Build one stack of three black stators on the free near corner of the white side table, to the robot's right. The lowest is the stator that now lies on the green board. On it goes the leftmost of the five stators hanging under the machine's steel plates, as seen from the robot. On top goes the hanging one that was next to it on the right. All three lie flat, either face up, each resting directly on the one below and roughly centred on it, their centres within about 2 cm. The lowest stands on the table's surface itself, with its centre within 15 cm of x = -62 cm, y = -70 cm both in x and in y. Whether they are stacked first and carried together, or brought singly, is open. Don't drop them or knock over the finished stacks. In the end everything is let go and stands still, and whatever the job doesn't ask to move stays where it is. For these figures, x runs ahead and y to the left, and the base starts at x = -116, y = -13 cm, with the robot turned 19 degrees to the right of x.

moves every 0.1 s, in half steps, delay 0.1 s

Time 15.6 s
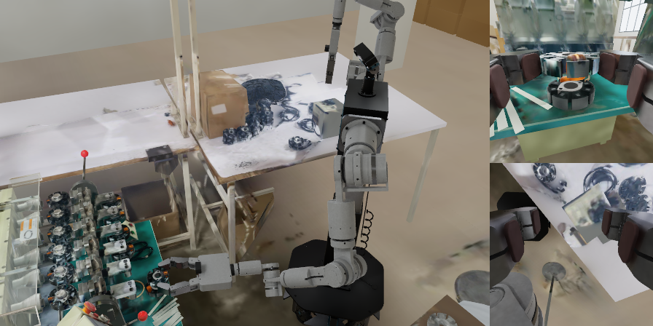C534 R610729792498600501526499596101e686649810 L413831540401500486486503599068e578791510 E520536

L492532501
L494530501
L496526500
L498522502
L500512502502500500540
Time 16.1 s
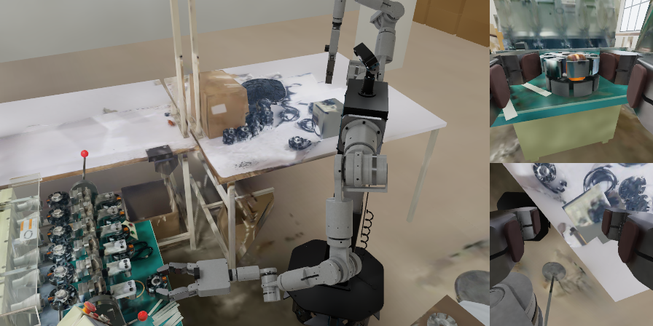C534 R610729792498600501526499596101e685649810 L411838540401499486486503599068e574793514 E520536

L500504500500500500540
L500500500500500500525
L500500500500500500505
hold
hold
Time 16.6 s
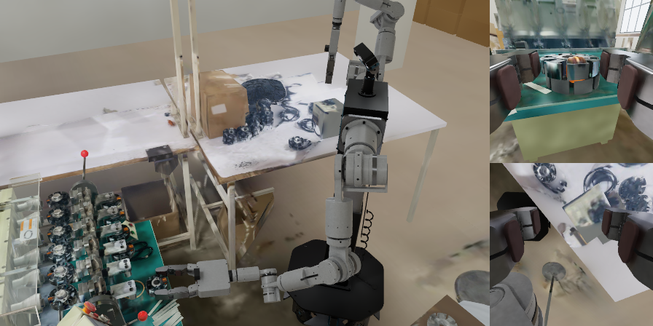C534 R610729792498600501526499597101e685649810 L411839540401499486486502599101e574793515 E520536

hold
hold
hold
hold
hold
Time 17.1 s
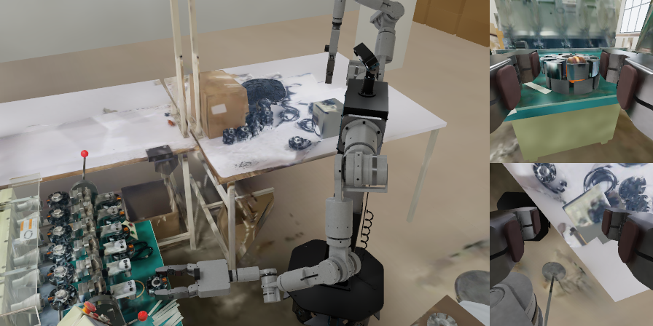C534 R610729792498600501526499597101e685649810 L411839540401499486486502599101e574793514 E520536

L508482501
L516464503
L514434503
L508410501
L496388498
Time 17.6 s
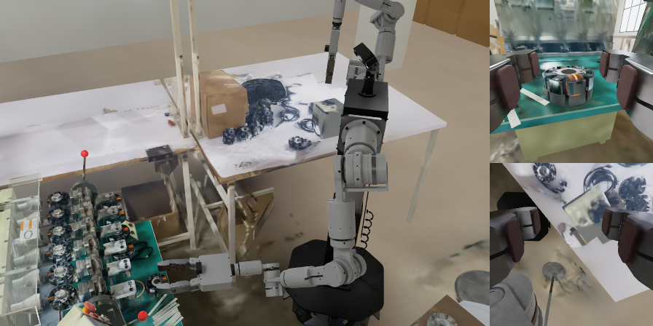C534 R610729792498600501526499596101e685649810 L414830541401500486486503599101e578791510 E520536

L486378497e496468453
L482374498e484464454
L480376500
L470404497
L458430494
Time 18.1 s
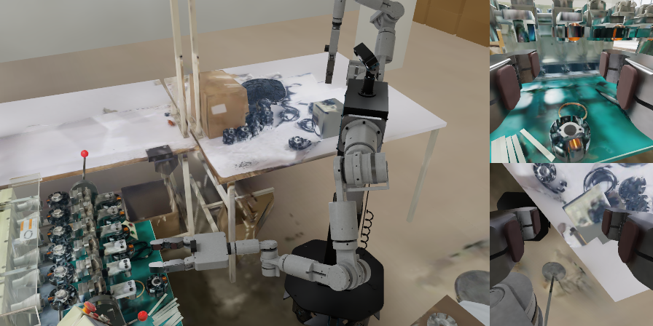C534 R610729792498600501526499597101e685649810 L410799540401500486486502599101e578785501 E520536

L446458493
L438476492
L447490491
L459494492
L478496496
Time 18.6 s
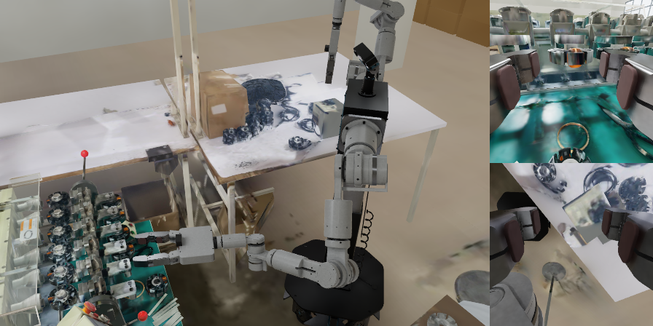C534 R610729792498600501526499596101e685649810 L397792538401499486486503599101e569782501 E520536

L494496497e488492497
Le492494495
hold
hold
hold
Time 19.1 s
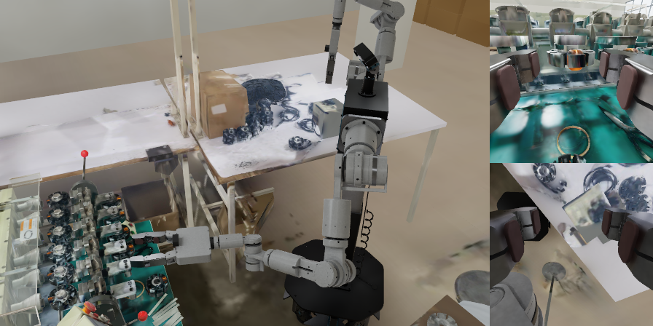C534 R610729792498600501526499596101e686649810 L395791538401499486486503599101e567781501 E520536

L482498498
L464498497
L466496495
L476498498
L484498499500500500494
L488498499500500500494
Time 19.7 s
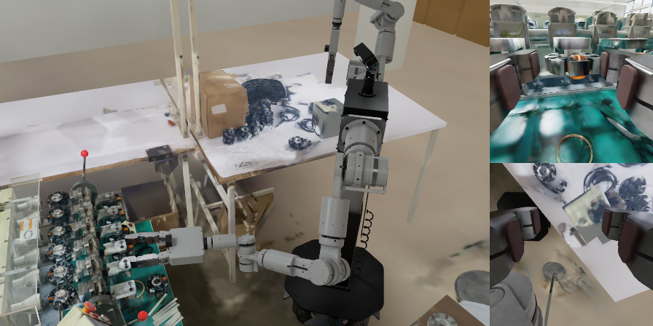C534 R610729792498600501526499596101e685649810 L388790537401499486486503599096e563780503 E520536

L492500499500500500494
L494500499500500500492
L492498499500500500496
L492504503502500500489
L496502502500500500486
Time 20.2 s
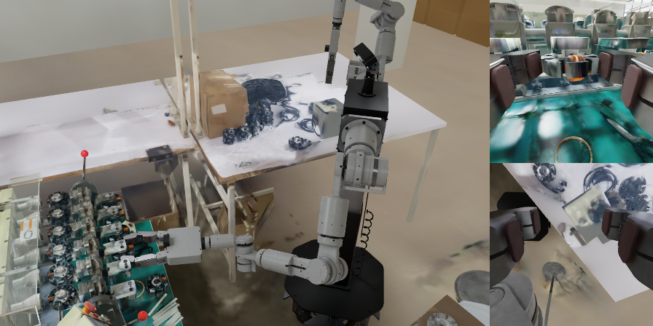C534 R610729792498600501526499596101e686649810 L386791537401499486486503599073e561780503 E520536

L496502500500500500490
L498498500500500500495
L500498500500500500495
L500500500500500500495
L500500500500500500505
L500506500
L500512500
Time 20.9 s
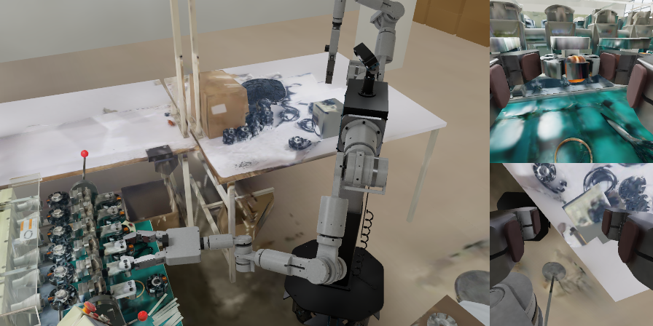C534 R610729792498600501526499596101e686649810 L386791537401499486486503599069e561781504 E520536

L500516500
L500518500
L498518500
L498520500
L500516500
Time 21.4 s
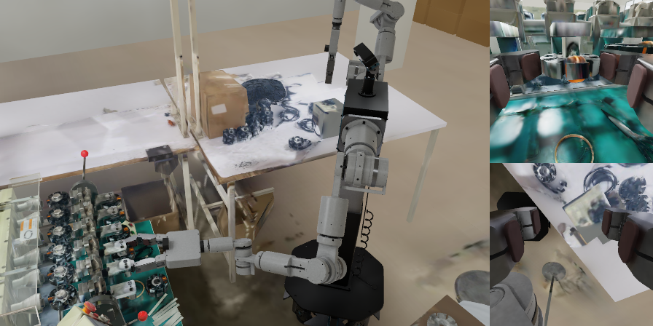C534 R610729792498600501526499597101e685649810 L386795537401500486486503599069e561781505 E520536

L500516500
L500516500
L500516500
L500526500
L500536500
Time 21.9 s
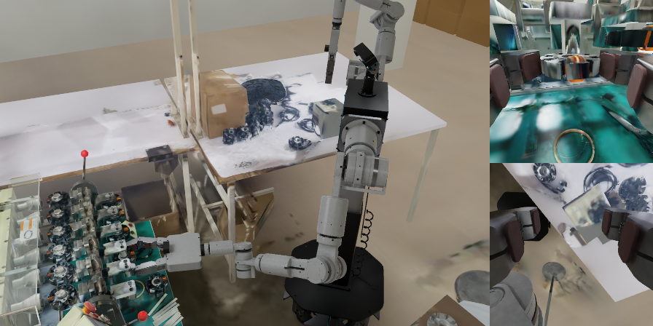C534 R610729792498600501526499597101e685649810 L386800537401499486486503599069e561782506 E520536

L518556502
L538572505
L570572508
L595564513
L593554512e546508484
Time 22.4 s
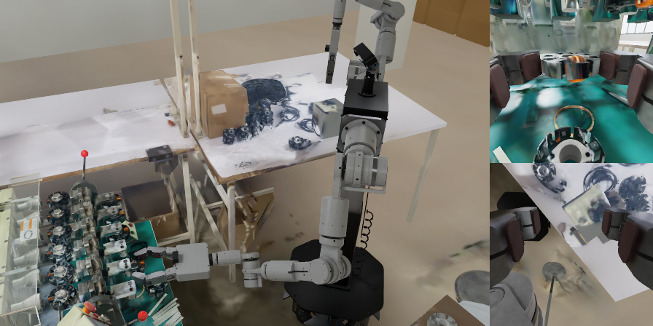C534 R610729792498600501527499596101e686649810 L395815538401499486486503599069e565786508 E520536

L584550509e535504487
L558536507
L536522503
L518510502
L506504501
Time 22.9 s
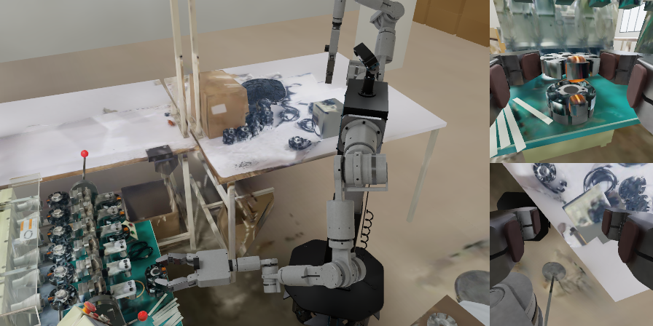C534 R610729792498600501526499596101e685649810 L412825540401500486486503599069e574787506 E520536

hold
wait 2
L496512502
L492528501
L490530499
L494528501
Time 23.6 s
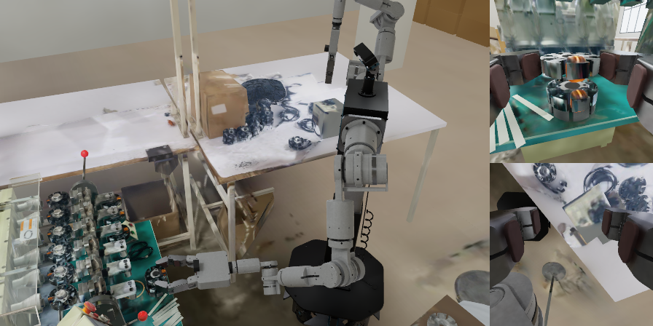C534 R610729792498600501526499597101e685649810 L411828540401500486486503599069e574788507 E520536

L498524502
L498524502
L498512500500500500540
L500502500500500500540
L500500500500500500525
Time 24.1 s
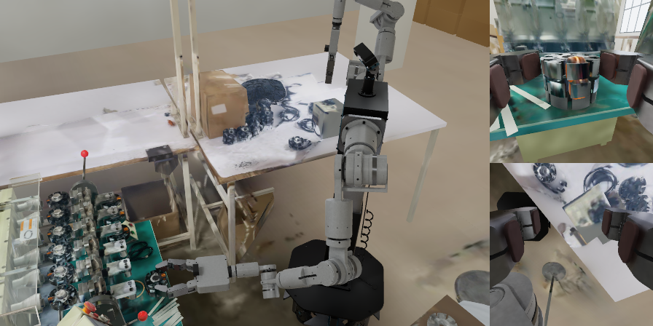C534 R610729792498600501526499597101e685649810 L411833540401500486486502599084e572790510 E520536

L500500500500500500505
hold
hold
hold
hold
